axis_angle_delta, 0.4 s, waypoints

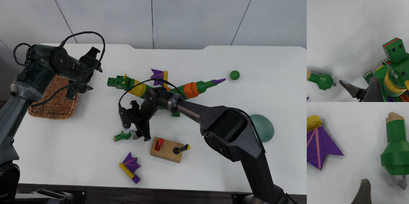R 267 101 65, -20 43 -88, 93 37 -4, 66. L 366 211 283, 36 -13 -93, 79 -48 37, 56. Camera -3 -1 855, 44 3 -90, 1 -100 -3

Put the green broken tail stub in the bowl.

right position: 0.3 1.5 -1.1; rotation: 0.63 -0.31 0.71 4.4; gripper: 6.6
left position: 0.2 0.2 0.0; rotation: 0.63 -0.75 0.20 0.6; gripper: 5.7
